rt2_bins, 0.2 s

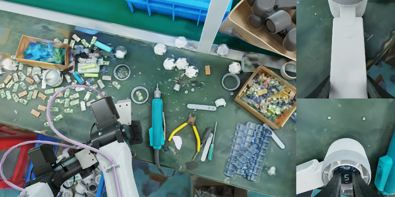R 314 53 60, 13 -3 -99, 31 -95 7, 13. L 239 145 17, 55 -53 -65, -74 -67 -8, 35. Camera 295 -79 850, 17 12 -98, 19 -98 -9

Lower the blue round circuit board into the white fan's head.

0 128 128 128 128 128 128 255 128 128 128 128 128 128 177
